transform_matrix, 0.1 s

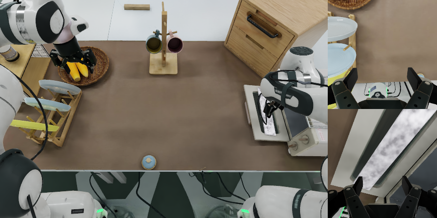R 410 -480 95, -17 -14 -98, 49 -87 4, 76. L 477 352 304, -8 -4 -100, -2 -100 4, 88. Camera -42 42 949, 48 -1 -88, -1 -100 1
right matrix: 0.857 0.487 -0.167 0.410 0.468 -0.872 -0.143 -0.480 -0.215 0.045 -0.976 0.095; gripper: 0.076
left matrix: 0.996 -0.020 -0.083 0.477 -0.024 -0.999 -0.039 0.352 -0.082 0.040 -0.996 0.304; gripper: 0.088

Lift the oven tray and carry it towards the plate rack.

right matrix: 0.958 0.259 -0.122 0.400 0.254 -0.966 -0.055 -0.482 -0.132 0.022 -0.991 0.098
